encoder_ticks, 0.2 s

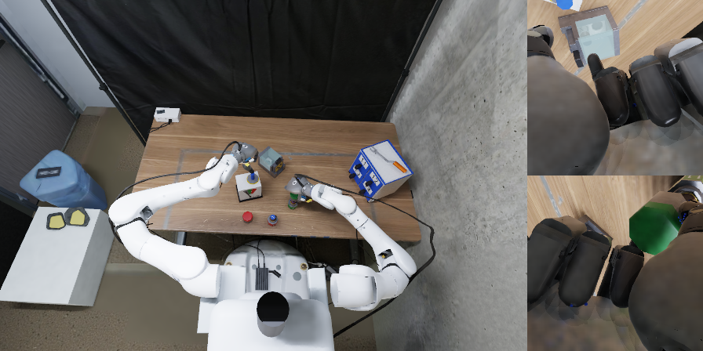R joints -45 -55 -25 -128 -51 22 48, 462 -112 110, 18 -25 -95, -80 -61 1, 46, tips -62 -138 229, -59 -196 229, -27 -140 130, -8 -146 122, 9 -152 116. L joints -25 67 90 -137 9 41 -28, 531 98 251, -1 0 -100, 100 -8 -1, 42, tips -63 146 219, -63 199 219, -28 152 127, -8 157 118, 9 162 111. Camera -86 39 1314, 47 1 -88, 3 -100 1
1537,1421,1761,589,1470,2294,2599,46,-62,-138,229,-59,-196,229,-27,-140,130,-8,-146,122,9,-152,116,1760,2811,3071,495,2145,2510,1727,42,-63,146,219,-63,199,219,-28,152,127,-8,157,118,9,162,111

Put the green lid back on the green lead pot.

1512,1420,1755,584,1447,2285,2583,0,-62,-138,229,-59,-196,229,-27,-140,130,-8,-146,122,9,-152,116,1760,2811,3071,495,2145,2510,1727,44,-63,146,219,-63,198,219,-28,152,127,-8,157,118,9,162,111
